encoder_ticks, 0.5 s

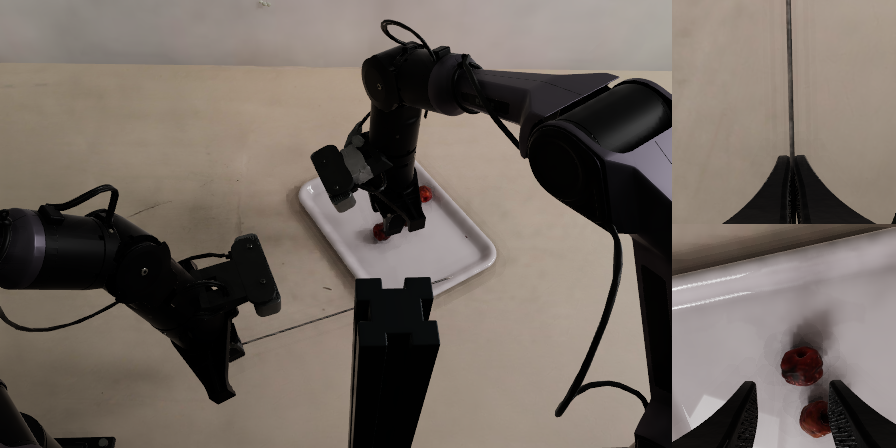R joints 28 124 -93 2 64 -78, 342 -58 59, -2 -2 -100, 93 36 -3, 37. L joints -49 76 -25 -13 28 33, 138 122 67, 11 -28 -95, -93 -38 0, 1. Camera -176 -1 687, 62 1 -78, 2 -100 0
2363,3461,991,2070,2781,1163,37,1492,2913,1759,1901,2365,2421,1

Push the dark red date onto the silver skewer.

2364,3478,1002,2070,2747,1164,36,1492,2913,1759,1901,2365,2421,0
